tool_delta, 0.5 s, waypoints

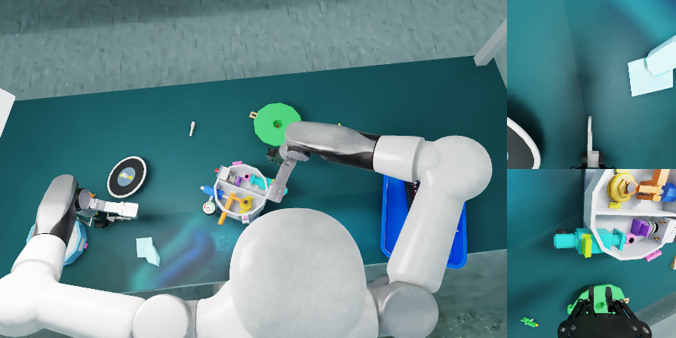R 57 1100 451, -21 96 19, -92 -26 29, 18. L -495 1239 303, 6 100 1, -8 2 -100, 16. Camera 1260, -1 93 36, 100 1 0

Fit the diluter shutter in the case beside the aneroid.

R500500500500500500501 L526483442499500515484
